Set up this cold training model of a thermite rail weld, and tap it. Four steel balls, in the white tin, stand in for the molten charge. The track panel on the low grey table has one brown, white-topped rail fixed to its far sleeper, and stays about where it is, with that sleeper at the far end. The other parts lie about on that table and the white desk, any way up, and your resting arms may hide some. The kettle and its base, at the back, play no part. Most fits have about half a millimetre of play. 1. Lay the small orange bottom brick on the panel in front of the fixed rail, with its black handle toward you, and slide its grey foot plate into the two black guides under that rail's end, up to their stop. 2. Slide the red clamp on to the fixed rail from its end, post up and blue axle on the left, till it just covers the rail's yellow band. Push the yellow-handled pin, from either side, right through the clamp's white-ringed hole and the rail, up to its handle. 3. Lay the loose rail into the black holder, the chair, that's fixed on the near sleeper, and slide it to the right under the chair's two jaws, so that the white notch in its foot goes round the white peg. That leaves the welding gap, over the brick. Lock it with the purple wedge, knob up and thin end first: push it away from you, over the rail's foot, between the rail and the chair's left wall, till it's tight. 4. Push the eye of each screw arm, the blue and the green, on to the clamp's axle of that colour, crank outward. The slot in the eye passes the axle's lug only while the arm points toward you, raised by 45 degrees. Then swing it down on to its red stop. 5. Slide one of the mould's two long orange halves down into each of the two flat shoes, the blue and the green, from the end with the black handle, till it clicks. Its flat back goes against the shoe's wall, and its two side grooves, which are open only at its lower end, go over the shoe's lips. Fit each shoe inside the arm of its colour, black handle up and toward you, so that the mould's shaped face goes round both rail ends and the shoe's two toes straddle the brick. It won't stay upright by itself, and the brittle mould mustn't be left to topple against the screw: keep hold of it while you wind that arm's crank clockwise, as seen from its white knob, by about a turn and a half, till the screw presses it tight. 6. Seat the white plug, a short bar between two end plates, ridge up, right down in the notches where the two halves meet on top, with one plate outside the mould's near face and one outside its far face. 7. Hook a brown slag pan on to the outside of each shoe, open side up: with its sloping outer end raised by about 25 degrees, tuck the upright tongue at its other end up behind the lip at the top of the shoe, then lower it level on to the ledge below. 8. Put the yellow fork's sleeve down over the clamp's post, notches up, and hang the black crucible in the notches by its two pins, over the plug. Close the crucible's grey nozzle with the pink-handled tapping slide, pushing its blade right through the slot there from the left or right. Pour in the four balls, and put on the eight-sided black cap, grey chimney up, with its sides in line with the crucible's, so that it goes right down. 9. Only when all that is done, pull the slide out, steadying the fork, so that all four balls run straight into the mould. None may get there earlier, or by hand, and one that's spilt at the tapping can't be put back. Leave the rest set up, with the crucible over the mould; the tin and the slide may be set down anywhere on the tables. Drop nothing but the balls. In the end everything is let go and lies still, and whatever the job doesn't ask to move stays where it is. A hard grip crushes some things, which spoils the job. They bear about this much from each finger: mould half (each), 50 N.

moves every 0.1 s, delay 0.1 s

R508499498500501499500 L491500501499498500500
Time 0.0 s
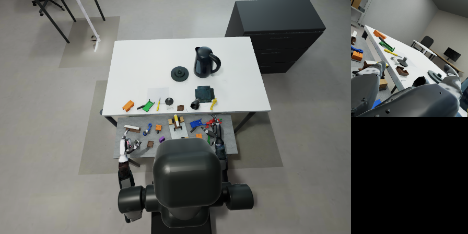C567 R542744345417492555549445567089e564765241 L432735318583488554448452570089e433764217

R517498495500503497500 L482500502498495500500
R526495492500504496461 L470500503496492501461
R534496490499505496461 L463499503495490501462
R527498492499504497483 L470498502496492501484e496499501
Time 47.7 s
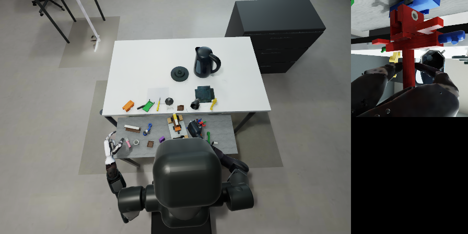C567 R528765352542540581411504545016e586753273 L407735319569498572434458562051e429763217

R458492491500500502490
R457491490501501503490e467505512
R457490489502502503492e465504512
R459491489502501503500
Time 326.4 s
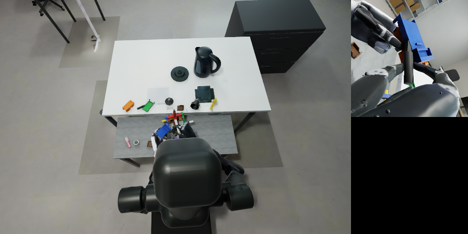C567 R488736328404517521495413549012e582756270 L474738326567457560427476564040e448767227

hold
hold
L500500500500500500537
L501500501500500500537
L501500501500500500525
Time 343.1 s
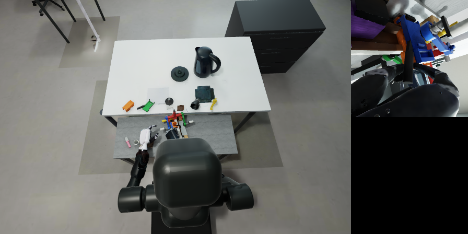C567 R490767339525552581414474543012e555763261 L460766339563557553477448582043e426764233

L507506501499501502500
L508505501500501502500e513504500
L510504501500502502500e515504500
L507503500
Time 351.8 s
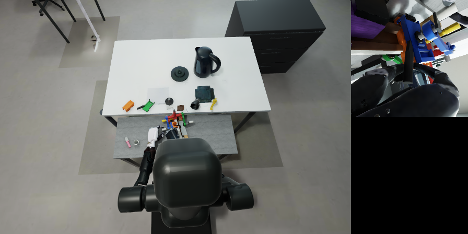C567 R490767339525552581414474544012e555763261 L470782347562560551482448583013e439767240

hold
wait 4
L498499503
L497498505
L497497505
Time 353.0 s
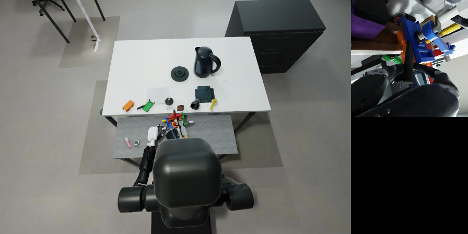C567 R490767339525552581414474544012e555763261 L470782348562561550483449584013e439767241

L499497502
L499497502
L499497502
L499497502
L499497502
L499498502
L499497502
L499497502
L498497502
L499497502
L499497502
R500500500500500500537 L500499501
R499500501500500500537 L501501500500500500493
R498500501500500500523 L500500500500500500539
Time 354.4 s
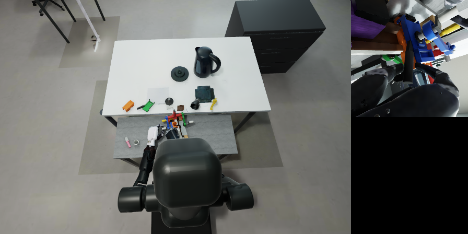C567 R490767339525552581414474544026e555763261 L470782348562561550483449584013e439767242

R498500501500500500505 L500499500500500500539
L500500500500500500524
L500502498500500500505
R499498498 L499503497
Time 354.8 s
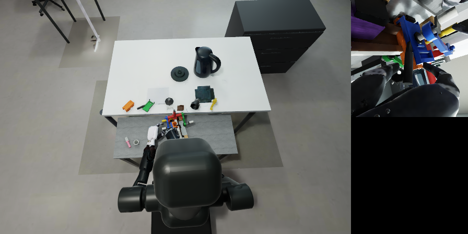C567 R490767339525553581414474544037e554763261 L470781349562561550483449584039e439767242

R498496496 L499502497
R497495492 L498500496
R495493490 L496498495
R494493487 L494496494
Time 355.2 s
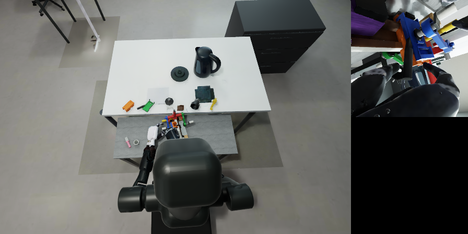C567 R490765338526552581414474544037e554763261 L470780349562560550482448584040e439767242

R494493487 L493496494
R495493488 L493498495
R497496493 L495500496
R499499496e503499505 L495499496
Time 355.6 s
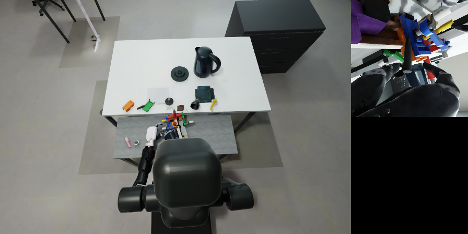C567 R488763334526552581414474544037e553763259 L469778347562560551482448583040e437767240

R500500499e504499507 L494498495
L493497494
L493498494
L494498494
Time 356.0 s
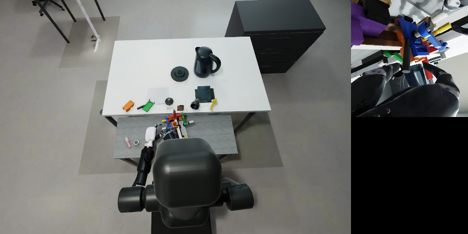C567 R487763333525552581414474543037e553763260 L467777346562560551482448583040e436767239

L495499496
L497500497
L498502498
L499502498
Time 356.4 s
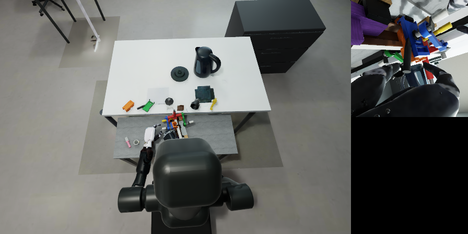C567 R488763333525552581414474544037e553763260 L466776345562560551482448583040e436767238

L499502498
L499502498
L499502499
hold
hold
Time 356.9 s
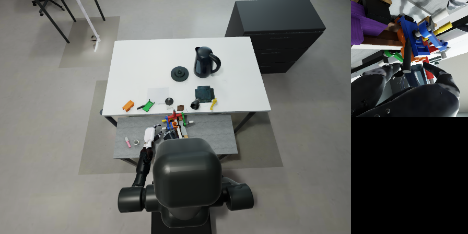C567 R488763333525552581414474544037e553763260 L466776345562560551482448584040e435767237

hold
R506493498499500504500 L490500504498497500500
R512485496498501508500 L481499508497495499500
R520478495498501511500 L472494514497492497500
R523476494497501513500 L469490518497491495500
R521480495498501510500 L474488518498493495500
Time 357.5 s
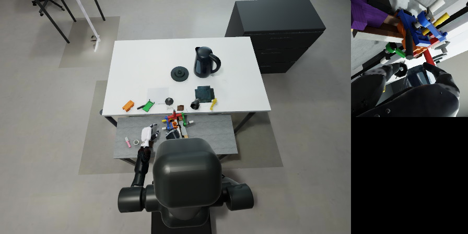C567 R492756332518558579418465545037e556763259 L458777347560561552474454585040e434767238

R522480494499501510500 L477483520498494493521
R524479493499500511500 L477480523498494490521
R527478494499501511500 L477478525499494490512
R528480495499501510509 L472483521498494493500e506499520
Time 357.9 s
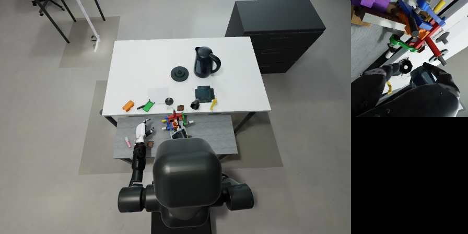C567 R500747330509563577425454546037e562763258 L448772354563556555461462584057e434766243

R528482495499501511509 L467489517496493495500e506499517
R530482496499501511506 L462491516496490495500
R530485497499502511500 L465493514496491496500
R530487499499503511500e517499487 L465493511495492498500
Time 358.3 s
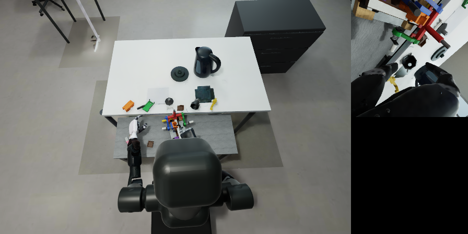C567 R509740328498566575433443548043e570763257 L435768359561555558450469581058e433766249

R529490499499502511500e515499484 L463493510495492499500e503498516
R528492500499502511500 L461491509496491499500e507498517
R528495501498503511500 L462489509497490497500
R528496501498503510500e509500483 L466491508496491497500
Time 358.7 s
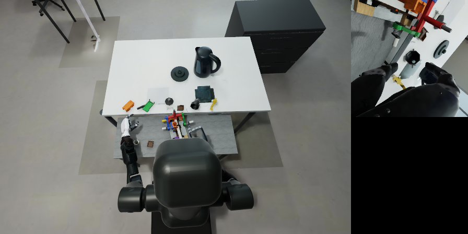C567 R519736329488568573445435552043e576762253 L419767361555558560440477577058e432764254

R527496501498503510500e504501480 L465491510496492497500
R525498500498503511500 L461490511496492497500e502493527
R523499500498503511500 L462490512495492496500e510492533
R527498501498504513500e501501480 L471494522494491492500
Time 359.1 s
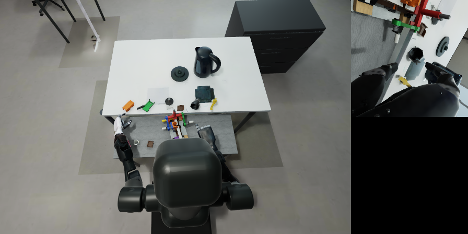C567 R528733330479567571457429555043e579762248 L405765363551561561431485571058e431762262

R529497500499504514500e497501477 L483501532493491489500
R523499500499504510500 L494500527496494491500
R521501498498503511500 L499497528499495494500
R524498498498503515500e495501481 L496499529498494498500
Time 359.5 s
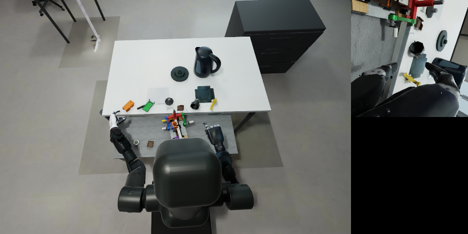C567 R536731330469564570472423558043e581762241 L396766371550561562423498564058e435757277

R533497497499505516500e493501477 L498500521498496499500e515486527
R532497496499505517500 L504495512e516491518
R529498494499504517500 L506496506
R529498493500504517500 L505499503
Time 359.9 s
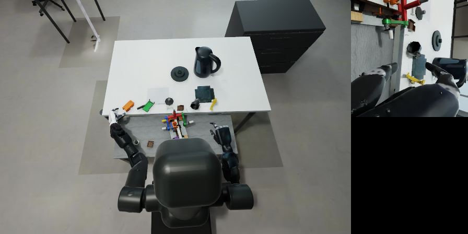C567 R546728330456556570492420560043e580762235 L394766376547562563420500560058e438753285

R530499492499504517500e491500480 L504500502
R529500492498503517500e488501482 L504500502e515495509
R526500493499503518500 L504500502e518494512
R525502493499502518500 L505497503502500497500
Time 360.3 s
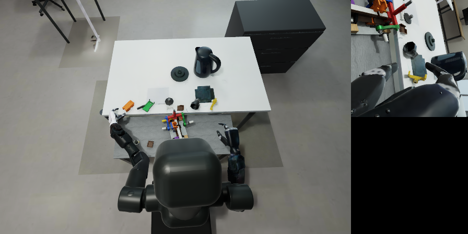C567 R556725327445545570514422561043e580761229 L394766376547562563420500560058e440752286

R525505495499501517500 L502499501
R527508496498501517500 L498501499
R529511499498501517500 L498502499e514493511
R531513502498502517500 Le516491512
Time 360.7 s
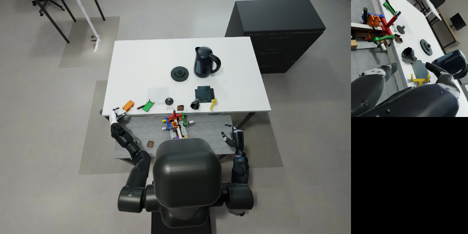C567 R565726326434530569533429563043e579761225 L394766376547561563420500560058e443751288

R534516504499502517500 L504498502
R535517505500503516500 L503500501
R526514504499503510500 L500502499
R522511503500503507500 L499502498e510493508
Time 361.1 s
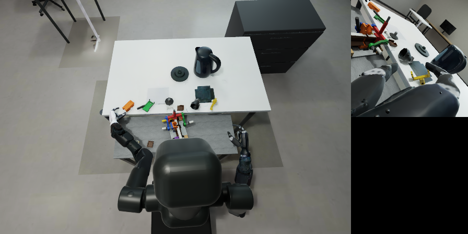C567 R576731328430516569549440563043e580760224 L395766377548560564420500560058e446749291

R519507502502502507500 Le511492509
R521509503501503507500 L502498501
R517507503500503506500
R511504502500502504500 L499502499
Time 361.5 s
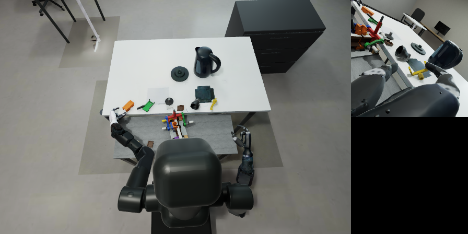C567 R583734329430509571556445562043e580760224 L395766377548560564420500560058e448748293

R509503501501501503500 L499502499
R509502500501501503500 Le507495506
R510503500501502502500 Le507494507
R509503500501502502500 L502499501
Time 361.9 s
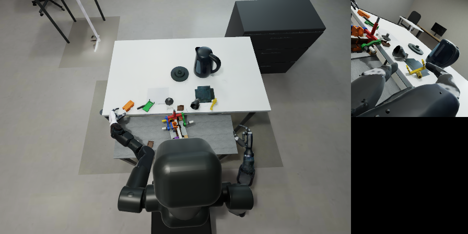C567 R587735329431505572559447561043e580760225 L394766376547561563420500560058e449747294

R509503501501502503500
R509503501501502503500
R506502500
R503501500
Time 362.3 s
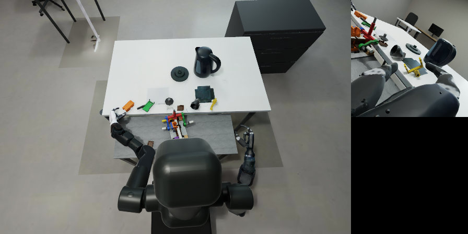C567 R589736330432503573562448560043e580760225 L395766376548561564420500560058e449747294

hold
hold
hold
L504502506
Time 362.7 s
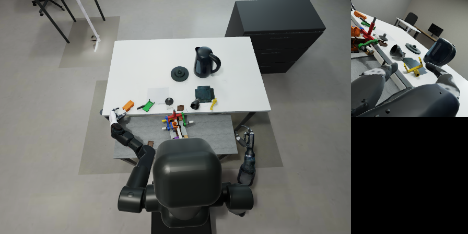C567 R590736330432503573562448559043e580760225 L395766376548561564420500560058e450746295

L508504511500501501500
L510505512
L509506510
L506506508
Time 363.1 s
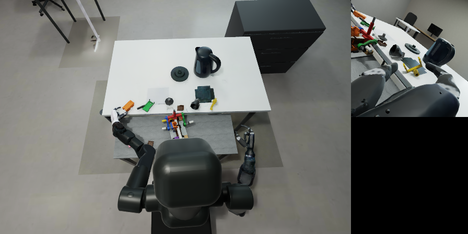C567 R590736330432502574562448559043e580760225 L397768379548561563420500560058e450746295

L506506507
L503502504
L501500502
L500498501501500501460
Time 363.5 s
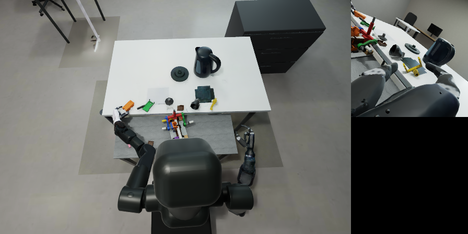C567 R590736330432502574562448559043e580760225 L398770381548561563420501561058e450745296

L499499500500500501460
L499499500500500500461
L500500500500500500467e503497503
L499500500500499500467e503497503
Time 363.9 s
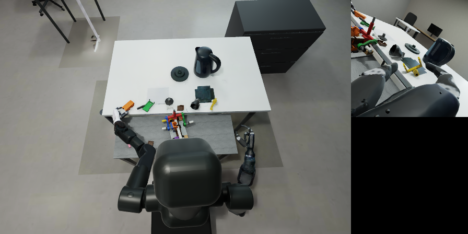C567 R590736330432502574562448559043e580760225 L398769382548561563421500561039e450745296

L500499500500499500467
hold
hold
L499497499
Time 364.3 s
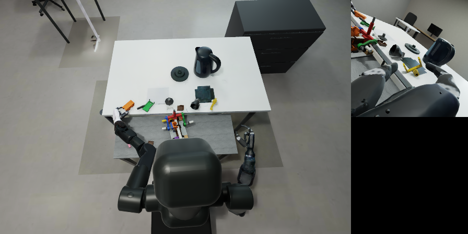C567 R590736330432502574562448559043e580760225 L399769382548561563421500561039e451745297

L499493500
L499488501
L500484501
L500480501
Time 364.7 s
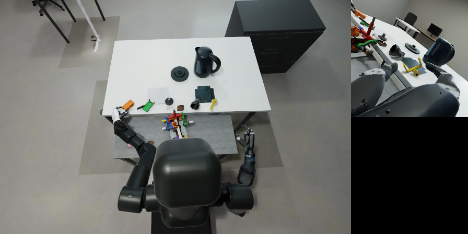C567 R590736330432502574562448559043e580760225 L398767381548561563420500560039e451744297

L500477501
L500483501
L500491501
L501499501
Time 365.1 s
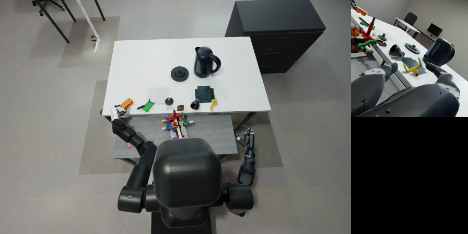C567 R590736330432502574562448559043e580760225 L398761381548561563420500560039e452742299

hold
hold
L510494495499501506490
L519489490497502513490
L531486491499506514490
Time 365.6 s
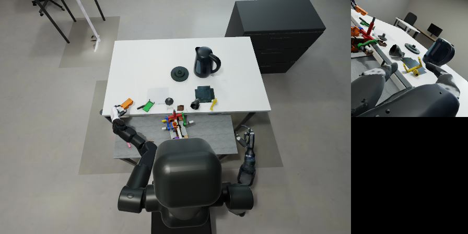C567 R590736330432502574562448559043e580760225 L400759380544565562420496560039e455743298

L537487494501508511490
L534490495501508509490
L533487495503510509490
L533484496504511509490
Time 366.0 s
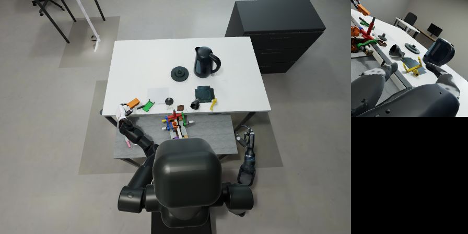C567 R590736330432502574562448559044e580760225 L413754379540571558428485568039e464745295

L527486496503509508490
L527484496503510508490e500510488
L528480496504512509490e495512488
L519486496503510508490
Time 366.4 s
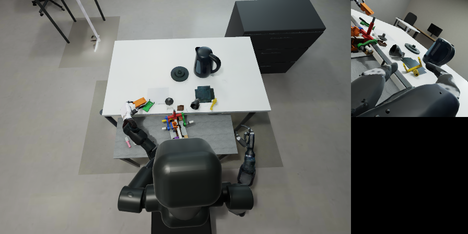C567 R590736330432502574562448559044e580760225 L425747379541573555441475577039e467747291

L514483495504509509490
Re495502503 L516477494505511511490
Re494502504 L512482496504508508490
L510481495504508508490e483508495
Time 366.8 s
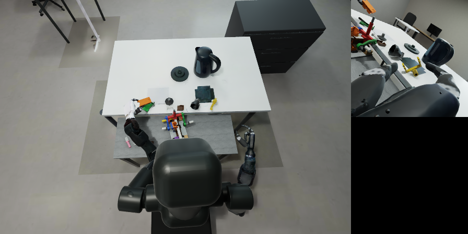C567 R591735329433502574563448558044e580761225 L433739378540575553455465582039e466749289

L513476493504511511490e476509495
L511472489505511516490
L509471488505511516490
L508471484504510517490
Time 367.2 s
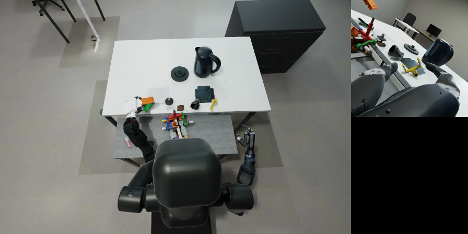C567 R590735330433502574563448558044e579761226 L440730375537578551473456586039e460751288

L505471482503508518490e465502502
R492501502499497499500 L506476475501506515490e467503500
R485502503499495499500 L505485468497504513490
R485501503500495499500 L504493472496502509490
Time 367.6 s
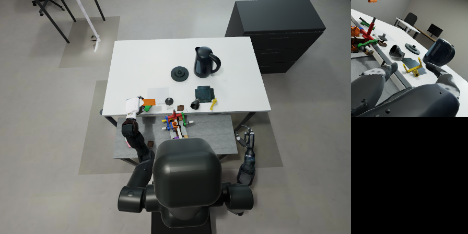C567 R589736330431503573561448560044e579761226 L444721367526584548493452588039e450751289

R479501504500493499500 L512500477496502501490
R472501505500491499500 L518508478495502495490e453509484
R468501505500490499500e494503508 L520516476494503496490
R466501505500489500517 L522520477494505497490
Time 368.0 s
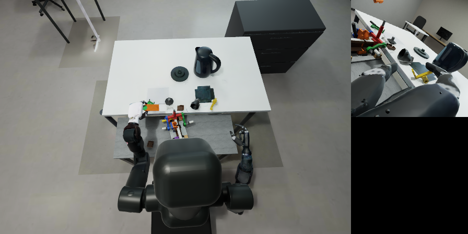C567 R581737331425505566554448566044e578761227 L451720358530586542494458590039e442753286

R464501505501489502517 L526520479495507495490
R462502505501489502510 L528518482496507493490
R462502505500489504500 L530517484497508491490e534516481
R462502505499488505500 L531515485498509490490e540516479
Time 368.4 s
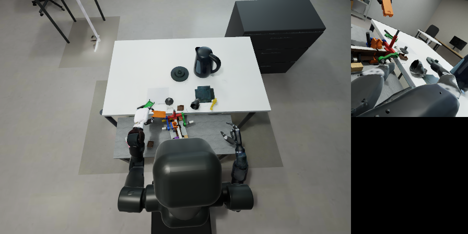C567 R567738332416503554545449573057e576763230 L461727351540585533500464593039e437756279

R463501505500489505500 L529514486498508490490
R463501506500489505500 L526514487499507491490
R462501506500489506500 L525514487500508491490e524510476
R463499506500489506500 L525515487499508491490e522509476
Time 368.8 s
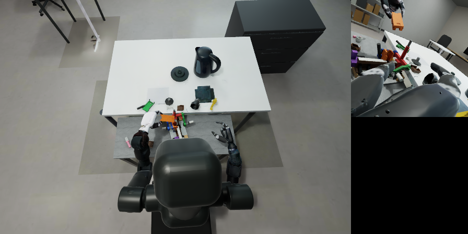C567 R553740333409499541536453580057e572764234 L473731346554579528507463593039e448761272

R462498505500488505500 L522514488499507490490
R461498505500488505500 L520514488500507490490
R463498505500488505500e485502517 L518514488500507491490
R462498503499488504500 L516514488499506490490
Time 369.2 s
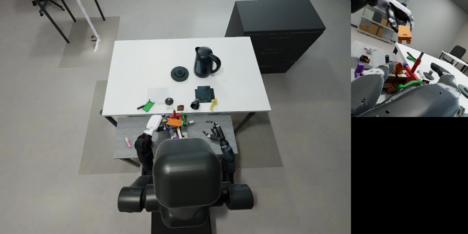C567 R539741334404495526526455586057e568764239 L483734342567570522512460591039e455764264

R461497502499488504500 L514512488499505489490
R462498501500488503500 L512512488499504489490
R464500499499489503500 L508511489498503488490e500505477
R467501498499490503500 L505511490497502488490e497505478
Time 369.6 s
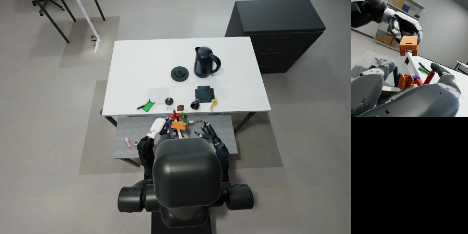C567 R524741334401491511513458590057e564765244 L489737338579559517513457589039e458766256

R471500497499491503500 L503511491497501491490
R481500498499494502500 L502510494498501494490
R485499498499495502500 L500508494498500493490
R487500498499495502500 L499507495498499491490e496502484
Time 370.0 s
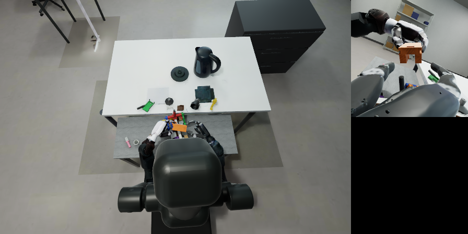C567 R515742333401489500505459591057e561765247 L490739335586549514510457590039e458767250

R487500497499495502500 L498507495498499491490e494502484
R489500498499496501500 L498509494497500494490
R492499498 L498508496497499497490
R496499499 L496506497498498495490
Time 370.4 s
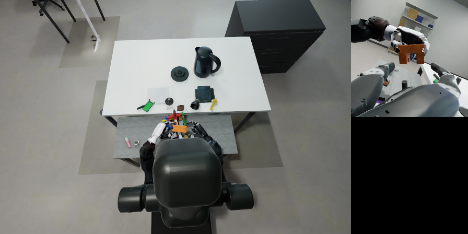C567 R511742332401488495501460592057e560765248 L491741333591539514504459591039e458767246

L495506497497498492490e494501486
Re494500501 L494508496496497491490e493501484
Re493500501 L494510495496497493490
L496509497497498496490
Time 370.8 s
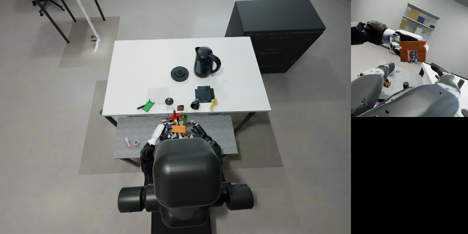C567 R510742331401488494499461592057e559765248 L489741332594529515497460592039e458768242

L498506498
L498502499
hold
hold
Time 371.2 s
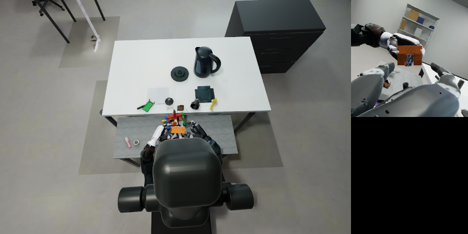C567 R510742331401487494500461592057e558765248 L489743332595528516496463593039e458768240

hold
hold
hold
hold
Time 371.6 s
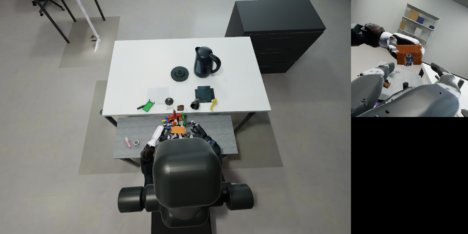C567 R510742331401487494500461592057e557765248 L489743332595527516495463593039e458768239

hold
R495500500501501501500
R490500499501502501500
R491499499
R492498499
R493498500
